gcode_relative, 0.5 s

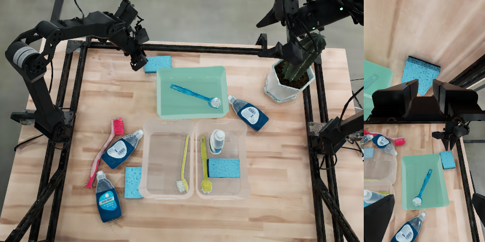R 179 -161 363, 0 68 -73, 100 0 0, 79. L 300 183 43, 2 -47 -88, 90 39 -19, 22. Camera -221 19 939, 30 1 -95, 5 -100 0

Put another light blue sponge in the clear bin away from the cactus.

T1 G91 G1 X0.0 Y0.0 Z0.0 A0.0 B0.0 C0.0 S79.4
T2 G91 G1 X-9.2 Y-6.6 Z0.1 A15.0 B-2.9 C-16.9 S79.8
